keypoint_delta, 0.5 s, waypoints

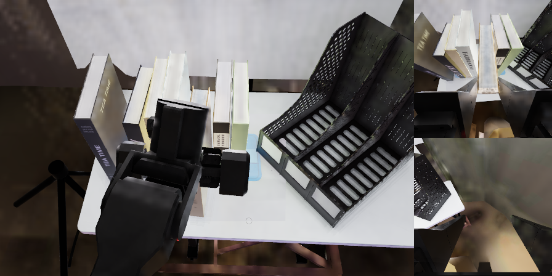R 502 448 -33, 43 65 63, 82 1 -57, 86. L -44 489 284, 6 73 68, 99 1 -11, 27. Camera 736, -3 84 55, 100 3 0

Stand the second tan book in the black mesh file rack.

R500500500496500503504500497 L494492440472500504525500498
